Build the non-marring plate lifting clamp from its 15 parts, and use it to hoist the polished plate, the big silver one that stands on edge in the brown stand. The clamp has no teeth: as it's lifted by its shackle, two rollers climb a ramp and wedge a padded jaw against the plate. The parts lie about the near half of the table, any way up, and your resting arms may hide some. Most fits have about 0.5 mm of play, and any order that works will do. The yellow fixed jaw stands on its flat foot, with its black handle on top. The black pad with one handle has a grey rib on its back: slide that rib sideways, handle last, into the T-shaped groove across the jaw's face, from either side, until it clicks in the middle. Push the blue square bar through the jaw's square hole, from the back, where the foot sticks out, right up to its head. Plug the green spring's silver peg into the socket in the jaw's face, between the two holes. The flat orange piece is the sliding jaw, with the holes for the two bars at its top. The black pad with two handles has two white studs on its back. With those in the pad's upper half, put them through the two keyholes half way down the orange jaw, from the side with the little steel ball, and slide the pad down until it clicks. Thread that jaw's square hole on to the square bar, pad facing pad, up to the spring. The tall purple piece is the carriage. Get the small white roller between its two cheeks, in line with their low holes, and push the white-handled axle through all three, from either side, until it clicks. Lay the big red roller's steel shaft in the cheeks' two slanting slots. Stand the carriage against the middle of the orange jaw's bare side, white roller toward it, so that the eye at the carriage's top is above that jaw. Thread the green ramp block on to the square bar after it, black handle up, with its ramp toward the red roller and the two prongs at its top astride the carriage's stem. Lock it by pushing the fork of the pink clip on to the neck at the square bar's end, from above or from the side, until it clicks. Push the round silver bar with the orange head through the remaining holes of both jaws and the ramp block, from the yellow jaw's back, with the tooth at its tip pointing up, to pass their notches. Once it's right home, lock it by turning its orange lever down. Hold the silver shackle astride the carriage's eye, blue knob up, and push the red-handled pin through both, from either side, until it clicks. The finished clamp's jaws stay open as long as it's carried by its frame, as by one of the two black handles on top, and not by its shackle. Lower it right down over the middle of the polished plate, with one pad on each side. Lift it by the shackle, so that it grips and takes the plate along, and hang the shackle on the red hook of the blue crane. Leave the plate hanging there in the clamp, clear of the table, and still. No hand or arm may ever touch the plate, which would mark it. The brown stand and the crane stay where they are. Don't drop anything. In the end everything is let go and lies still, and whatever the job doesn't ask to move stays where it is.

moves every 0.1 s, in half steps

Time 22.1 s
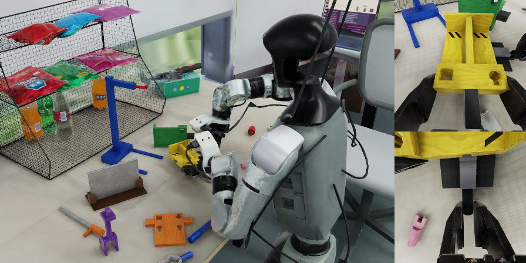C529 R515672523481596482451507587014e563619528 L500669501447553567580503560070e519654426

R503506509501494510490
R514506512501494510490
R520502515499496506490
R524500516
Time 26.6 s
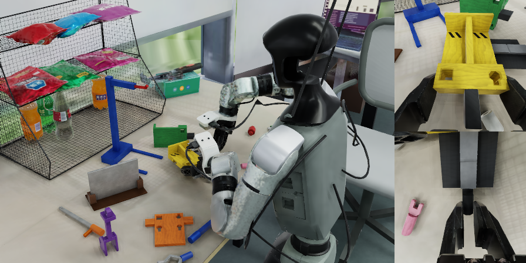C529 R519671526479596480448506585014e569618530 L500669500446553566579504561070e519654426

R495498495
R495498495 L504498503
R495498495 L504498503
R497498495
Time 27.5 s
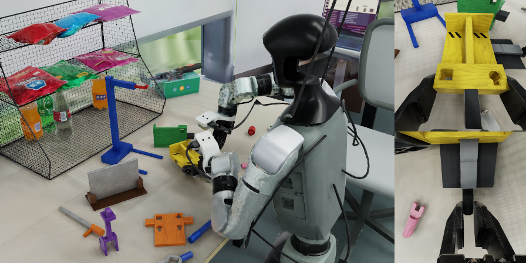C529 R518671525478595480446506584014e569618530 L500669501448553567580503560070e520654426

R504502503 L494500497
R504502503 L494500497
R504502503 L496500497
R504502503 L496500497
R504502503 L496500497
R504502503 L496502497
R504502503 L496500497
R504502503
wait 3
R500498502
R498498500
R496496497500500498490
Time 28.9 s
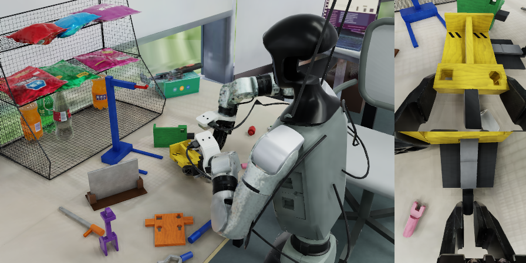C529 R518671525478595479447506584014e569618530 L501669501448553567580503560070e520654426

R494496497
R489496494
R485498492
R487498492
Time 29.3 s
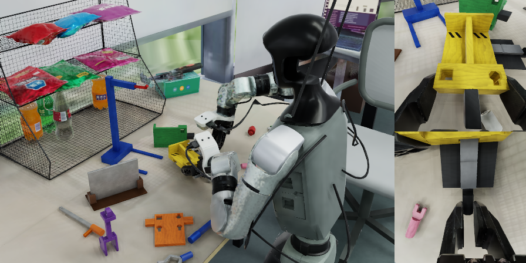C529 R517671525480596479447507585014e567618530 L500669500447553566579504561070e519654426

R485498492
R483498491 L504502503
R483496491 L503500505
R481496489 L507500505
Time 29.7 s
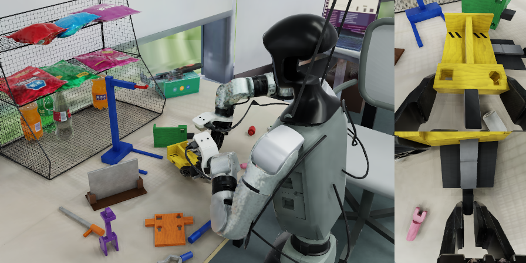C529 R516671524480596480448507585014e565618529 L499669500446553565578505562070e519654426

R478494487 L507500505
R479494489 L507498505
R478494487501494504490 L509498505
R474494484501494504490 L511498506
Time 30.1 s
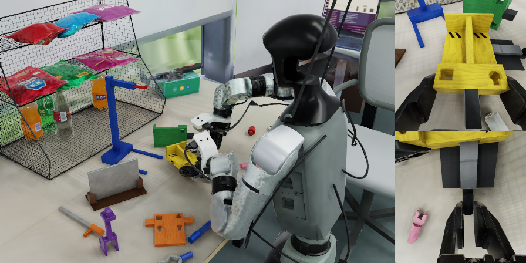C529 R515671523481596480449508586014e564618529 L499669500445553565578505562070e519654426

R476494486501494504490 L509498505
R477494489 L508500503
R474492484501494504490 L508500503
R474492486501494504490 L508500503
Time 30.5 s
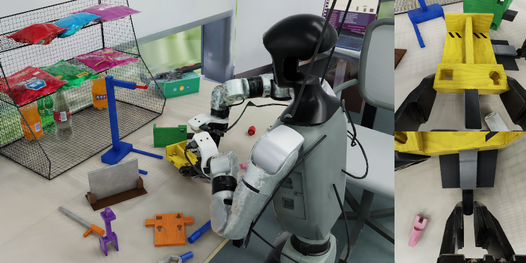C529 R513671522482596481450508586014e562618528 L498669499444553564578505563070e519654426

R472492482499494506490 L509500505
R471492479499494506490 L511500506
R473492480499492508490 L511498508503504496490
R469490479501492508490 L513498508503506496490
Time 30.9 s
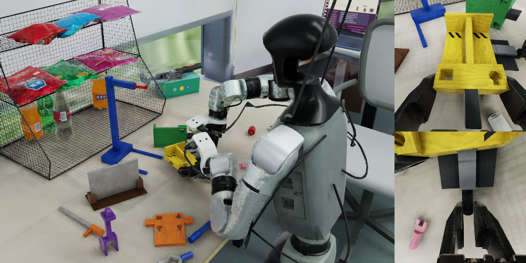C529 R512672522483597481451508587014e560619527 L497669499443553563577506563070e519653426

R467488477499490508490 L515498508503506496490
R467488477499490508490 L515498508503506494490
R500500500500500500490 L519498511503508494490
R500500500 L519498511503508494490
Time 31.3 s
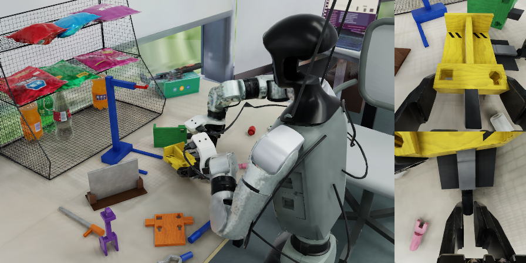C529 R512672522483597481452508587014e559619527 L497669499444553563577506563070e519653426

R496498497 L519498511503508494490
R489498494 L513496510505506497490
R489496494 L513496510505504497490
R489496494 L513496510505504497490
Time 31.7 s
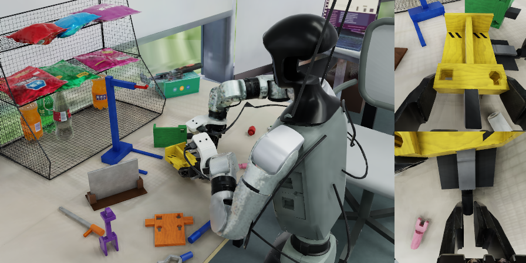C529 R513672522484597481452509588014e560619527 L498669499444553564578506563070e519653426

R487496494501496504490 L511494508503504496490
R487496494501496504490 L511494508503504496490
R487496494501496504490 L513496508503504496490
R487496494501494504490 L515496508505506497490
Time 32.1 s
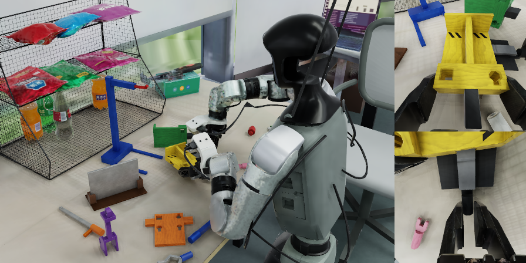C529 R513672522484597481453509588014e560619527 L498669499445554564578506563070e519653426

R487496494501494506490 L513496508505506497490
R485496494501494506490 L513494508505504497490
R485494494501496506490 L511494508
R485494494499498506490 L511494508
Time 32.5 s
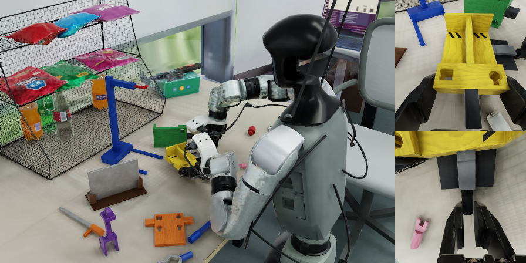C529 R513672522484597481453509588014e560619527 L498669499445554564578505562070e519653426

R487496494499498506490 L511494508
R485496494499496506490 L511494508
R485494494501496506490 L511494508
R485494494501494506490 L511494508
R487494494503494505490 L511494508
R487494494503494505490 L511494508
R487494494503494505490 L511494508
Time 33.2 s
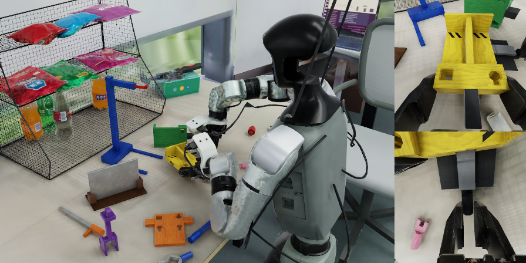C529 R513673522484597481453509588014e560619527 L498669499445554564578505563070e519653426

R487494494503494505490 L511494508
R487494494501494506490 L511494508
R487496494501494506490 L511494508
R485496494501494506490 L509494507
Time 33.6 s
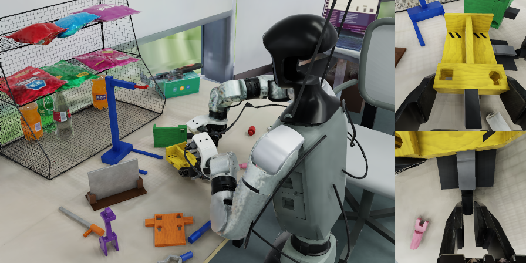C529 R513672522484597482452509588014e560619527 L498669499445554564578505563070e519653426

R485496494501494504490 L509494507
R487496494501496504490 L509494507
R490494497501494506490 L509496507
R494492497501492508490 L511496508
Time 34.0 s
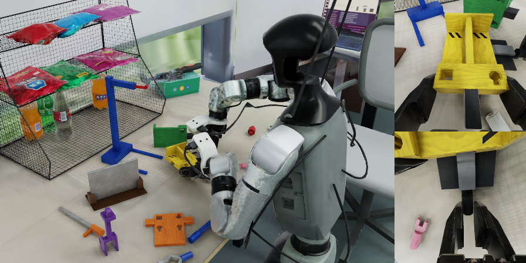C529 R513672522484597481452509587014e560619527 L499669499446554565578505562070e519654426

R496490499501490510490 L509494507
R494490499500490512490 L506496503
R494490499500490512490
R496492499501490510490
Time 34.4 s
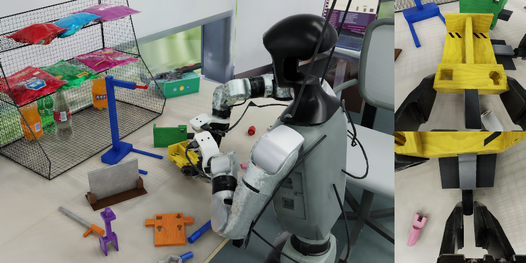C529 R515672523481596481449507586014e564619529 L500669500447553566579504561070e519654426

R498492500501490510490
R498492502501490510490
R496492499501492508490 L496502497
R494494499501496506490 L494502497
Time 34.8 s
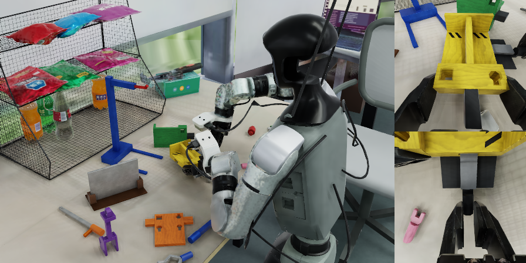C529 R515671524478595480446505584014e566618529 L501668501448553567580502560070e520654426

R494496497 L493502495
R492496497 L493504495
R492496497 L492502497
R494496497 L492502497
R494496497 L494502497
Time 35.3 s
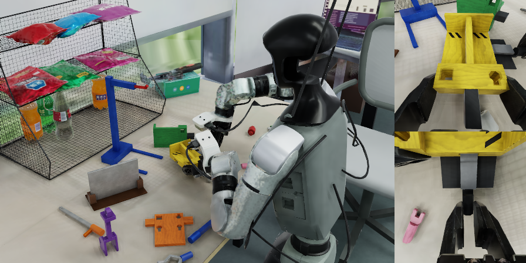C529 R515671524477595480446504584014e566618529 L501668501448553567580502560070e520654426

R494498497 L494502497
R496498497 L496502497
R497498495 L498502498
R499498496
hold
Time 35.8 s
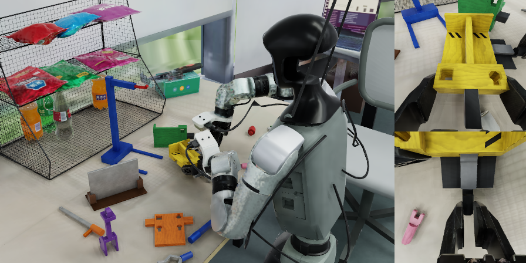C529 R515671524476595481445503584014e566618529 L500668501448553567580502560070e519654426

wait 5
R496500497
R492500497
R491500495
R491500493
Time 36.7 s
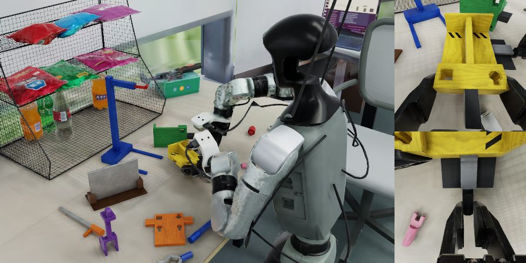C529 R514671523476595481445503584014e565619529 L500668500447553566579503561070e519654426

R491498495
R491498493
R491498495
R491498495500496500490
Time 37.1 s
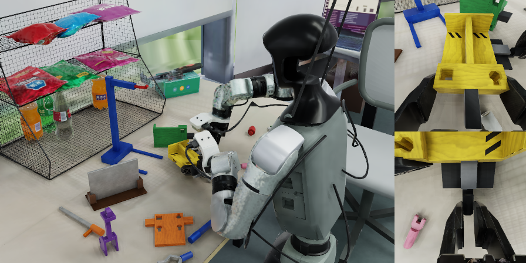C529 R513671522477595481446504584014e564619529 L500668500447553566579503561070e519654426

R489498494
R489498494
R489496494500494500490
R491496495
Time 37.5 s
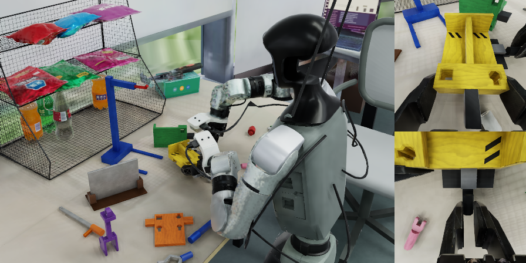C529 R511670522477595480445504583014e563619528 L500668500447553566579503561070e519654426

R492498497
R494498497
R496498497
R496498497
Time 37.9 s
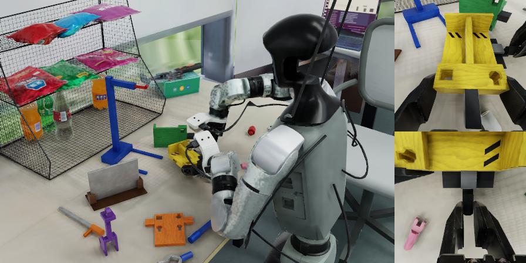C529 R511670521477595480444504583014e562618528 L500668500447553566579503561070e519654426

R496498497
R496498497
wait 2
R497500495
R495502495
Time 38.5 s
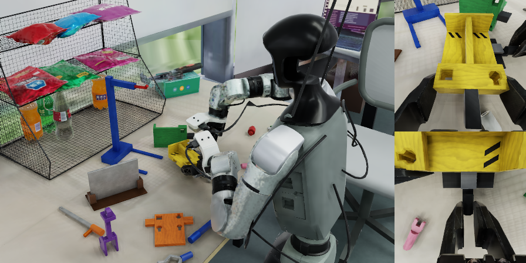C529 R511670521477595480443504582014e562618528 L500668500447553566579503561070e519654426

R493502495
R493504493
R493502493
R491502493
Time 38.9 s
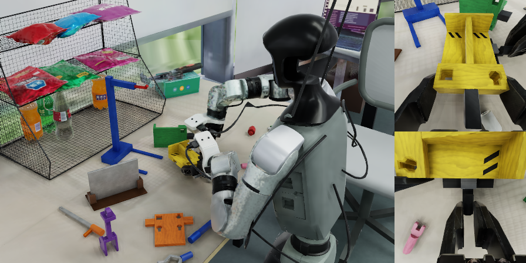C529 R509670520477595480443503582014e560619527 L500669500447553566579503561070e520654426

R489502492
R489502492
R491502493
R491500493
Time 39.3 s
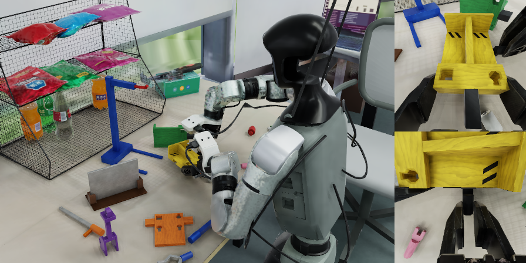C529 R507670519477595480443504582014e558619527 L500669500447553566579503561070e520654426

R493500493
R495502493
R497502495
R497502495
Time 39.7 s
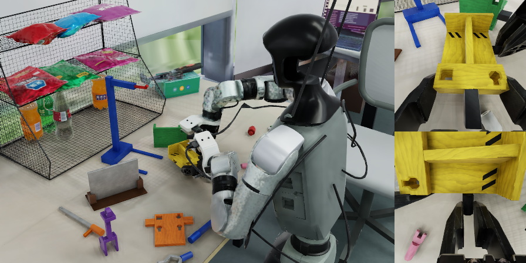C529 R506670518477595480443503582014e557619526 L500669500447553566579503561070e519654426

hold
hold
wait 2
R502502500500502500490
R504504503
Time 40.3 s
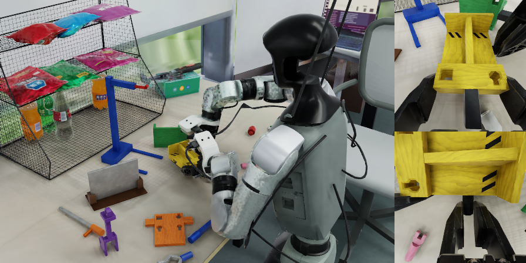C529 R505670518477595480443503582014e557619526 L500669500447553566579503561070e519654426

R505504505500504500490
R507504507
R507504507
R507502507
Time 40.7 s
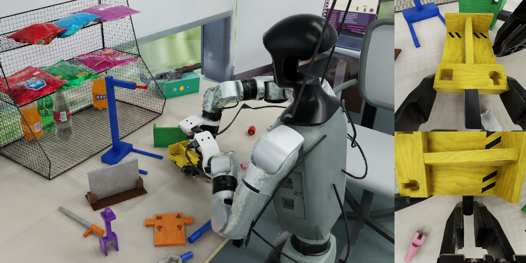C529 R506670518476595480443503582014e557619526 L500669500447553566579503561070e520654426

R505502507
R505504507
R505504507
R505504507
R505504507
R505502507
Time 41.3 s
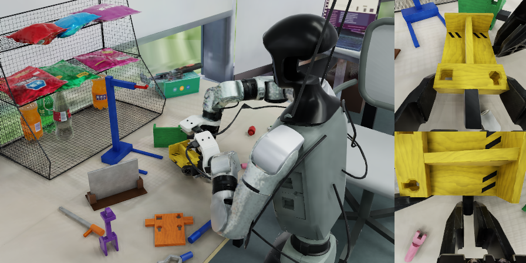C529 R506670518476595480444503583014e557619526 L500669500448553566580503560070e519654426

R503502505
R503502505
R504502503 L496500499
hold
hold
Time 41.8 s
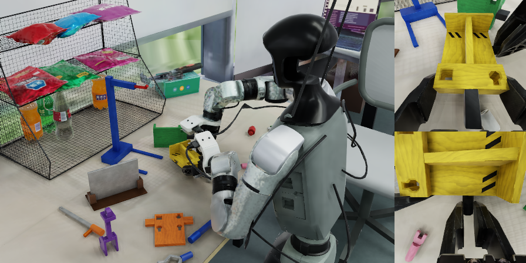C529 R506671518477595480444504583014e558619526 L501669501448553567580503560070e520654426

hold
hold
R500500502500502500514
R500500502500502500512
R500500500500500500509
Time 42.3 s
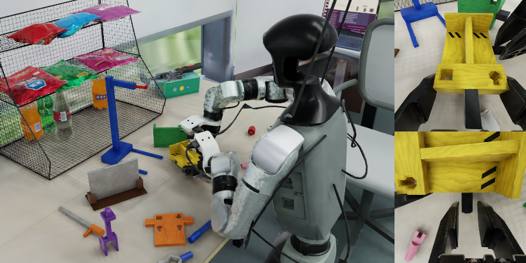C529 R507671519477595481445504584024e558619526 L500669501448553567580502560070e520654426

R497498495
R497498495
R496498497
R498500498
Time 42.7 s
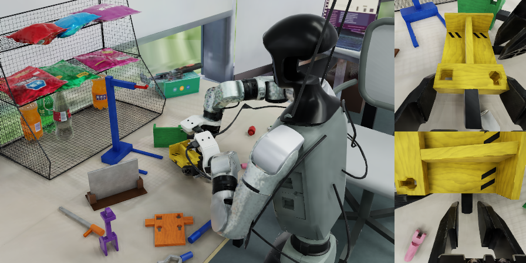C529 R506671519476595480445503583024e558619526 L500669501448553567580502560070e520654426

hold
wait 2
R504476503
R511452508
R522446517491506503500
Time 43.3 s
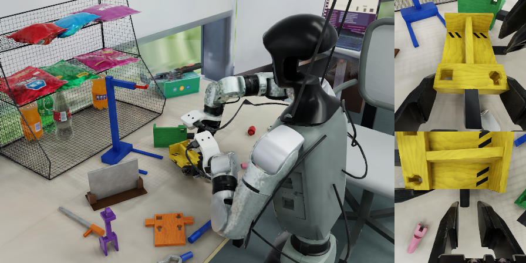C529 R507666520476595481445503583024e560617527 L500669501448553567580502560070e520654426

R527456524481512505500
R537482534472518510540
R544502545470522514540
R547508551475524517529 L498488500499508510490
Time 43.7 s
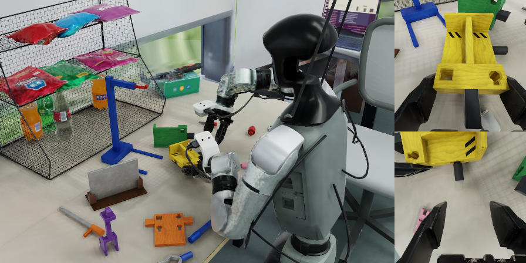C529 R515664527469591471455513588061e570616530 L500669501448553567580503560070e519653426

R545504553483522518510 L498476500497516518490
R545502551487520516500 L502466502497522522490
R547502551492520513500 L508472503497522522490
R553502554496520512500 L508476503497522522490
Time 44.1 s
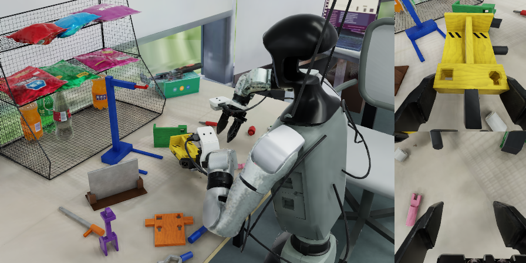C529 R525666537459586470466516593067e581617531 L499664501449548571585515551070e515651425

R556500557499520510500 L504480501497522522490
R537498538501512508500 L504484503498516514490
R537496536503510507500 L504486503498514514490
R549498540505512505500 L502484500497516518490
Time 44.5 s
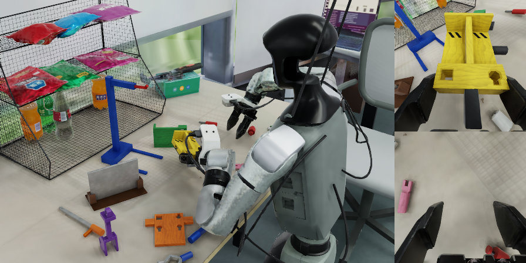C529 R533667543454585473472515595067e588615530 L499661501451544576587524542070e511648424

R567498552507516505500 L500480500496520524490
R541496534503510505500 L502486502498514516490
R541492534505510505500 L504486503498514514490
R553492540510510503500 L502486502498516516490
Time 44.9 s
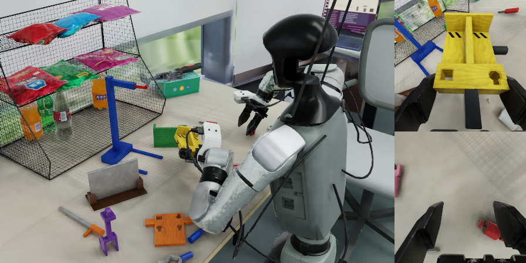C529 R542667549452585479477511597067e593612528 L499659501454541579588534533070e508645423

R572494547512512502500 L500480502497520522490
R545492535510508501500 L500486502500514516490
R544488533510506501500 L500484502500514516490
R557488537512506498500 L500484502499516518490
